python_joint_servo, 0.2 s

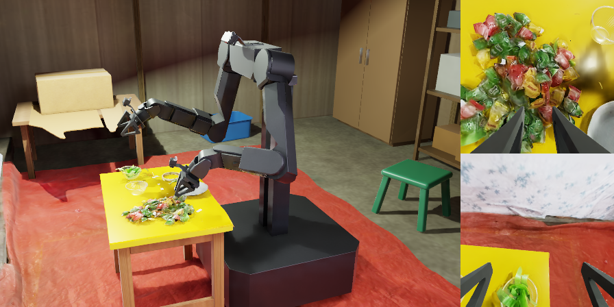R joints -11 10 0 -104 -3 2 57, 613 -260 222, 85 -6 -53, 1 -99 13, 99. L joints 12 -35 -58 108 41 42 -38, 470 130 72, 60 -24 -77, -26 -96 11, 31. Torso joints 164. Base. Camera 835 1691 807, -33 -88 -34, -94 35 0
right.servo_j([-0.198, 0.172, -0.008, -1.814, -0.057, 0.027, 1.000])
right.gripper.move(0.099)
left.servo_j([0.218, -0.606, -1.015, 1.893, 0.723, 0.726, -0.665])
left.gripper.move(0.031)
torso.move(0.164)
base.move(0.000, 0.000, 0.000)

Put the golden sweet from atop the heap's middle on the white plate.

left.servo_j([0.218, -0.602, -1.014, 1.878, 0.728, 0.717, -0.653])
left.gripper.move(0.032)
base.move(0.000, 0.000, -0.001)
